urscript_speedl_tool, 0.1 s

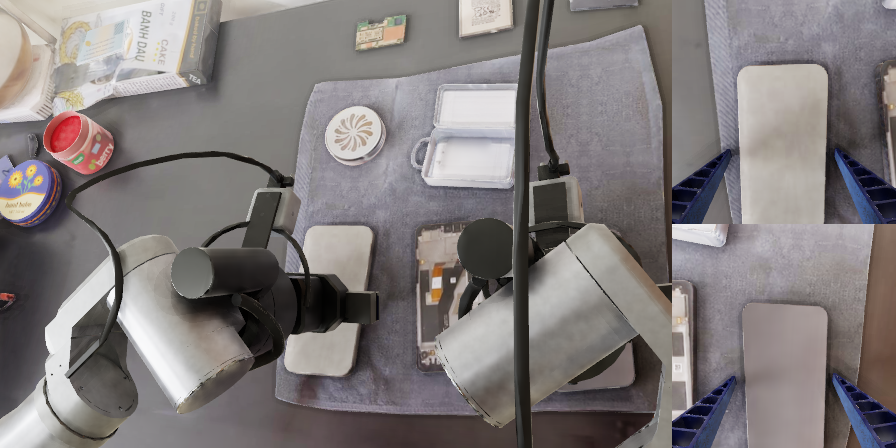R -30 696 185, 1 94 35, 100 -1 -1, 99. L -290 697 218, 6 94 35, 99 0 -16, 103. Camera 709, -35 86 37, 93 37 0

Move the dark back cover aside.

speedl(in_tool([0.001, -0.005, -0.001, 0.00, 0.00, 0.00]), a=5) # right
rq_move(85) # right
speedl(in_tool([0.005, -0.003, 0.001, 0.02, 0.03, 0.00]), a=5) # left
rq_move(72) # left
